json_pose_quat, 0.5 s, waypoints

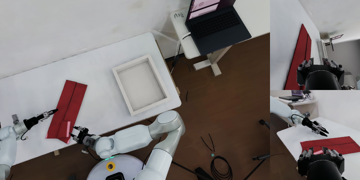R 403 74 144, 59 61 -53, 73 -69 2, 35. L 568 149 86, 20 -96 -22, -18 -25 95, 35. Camera 167 -247 1382, 26 -8 -96, -34 -94 -1
{"right": {"position": [0.403, 0.074, 0.144], "rotation": [0.183, -0.801, -0.352, -0.448], "gripper": 0.035}, "left": {"position": [0.568, 0.149, 0.086], "rotation": [0.610, 0.780, -0.011, 0.136], "gripper": 0.035}}

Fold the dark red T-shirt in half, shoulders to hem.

{"right": {"position": [0.382, 0.167, 0.092], "rotation": [0.299, -0.848, -0.195, -0.391], "gripper": 0.032}, "left": {"position": [0.544, 0.225, 0.135], "rotation": [0.497, 0.832, -0.025, 0.243], "gripper": 0.036}}
